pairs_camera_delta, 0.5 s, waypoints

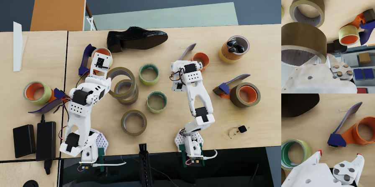R 149 -105 648, -4 -19 98, 100 6 5, 67. L -121 -52 544, 19 -37 91, -95 -30 8, 7. Camera 696, 2 -26 -96

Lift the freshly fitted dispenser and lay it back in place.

R: position x=+3 y=-8 z=+64 rotation rx=-2.1 ry=+0.6 rz=+1.1 grip=+1 | L: position x=+0 y=+0 z=-1 rotation rx=+0.2 ry=+0.1 rz=+0.0 grip=-7
